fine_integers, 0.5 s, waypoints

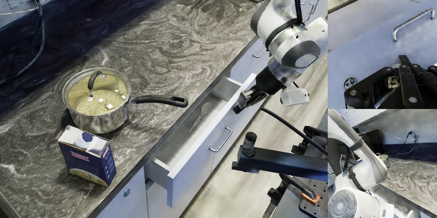R 419 -54 -62, 41 34 -84, 27 84 47, 0. Camera 226 634 699, 38 -55 -75, -83 -56 0
41927,-5402,-6198,5227,26659,6131,0

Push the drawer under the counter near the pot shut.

49276,-5816,-6748,2807,25161,5499,0
